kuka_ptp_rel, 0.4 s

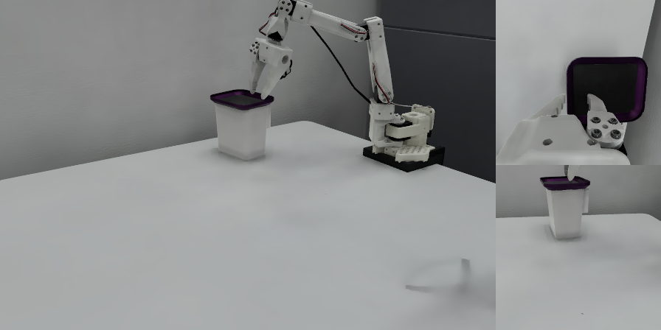R joints 36 12 -31 92 -42, 202 -156 134, 20 -16 -97, 15 -97 19, 24. Camera 738 603 340, -52 -77 -35, -83 56 0

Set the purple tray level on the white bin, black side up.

PTP_REL {A1 -1.06, A2 -9.93, A3 3.47, A4 -0.38, A5 -0.33}
GRIP(45.4)
